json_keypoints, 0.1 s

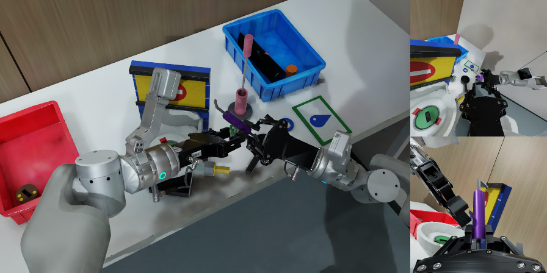R 510 -27 196, 73 65 22, 56 -75 35, 16. L 504 15 214, 15 -93 -35, -80 -32 51, 33. Camera 151 252 830, 50 -26 -83, -46 -89 0
{"right": {"points": [422.3, -104.5, 170.0, 499.5, -13.0, 190.1, 519.7, -40.0, 202.8]}, "left": {"points": [485.1, 125.8, 255.9, 482.5, 6.3, 227.6, 524.8, 23.4, 201.0]}}

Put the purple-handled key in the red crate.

{"right": {"points": [425.4, -100.8, 178.1, 502.1, -9.6, 194.8, 514.2, -23.4, 202.7]}, "left": {"points": [485.0, 168.4, 297.8, 476.2, 54.9, 251.4, 521.7, 72.9, 229.7]}}
